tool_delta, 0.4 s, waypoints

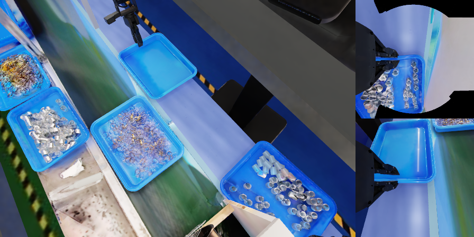R -225 853 836, 17 94 -29, -57 33 75, 21. L 495 839 -142, -42 90 6, -56 -31 77, 11. Camera 866, 0 92 39, 100 0 0

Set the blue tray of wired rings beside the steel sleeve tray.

R501500500499500501501 L502495498501500501511
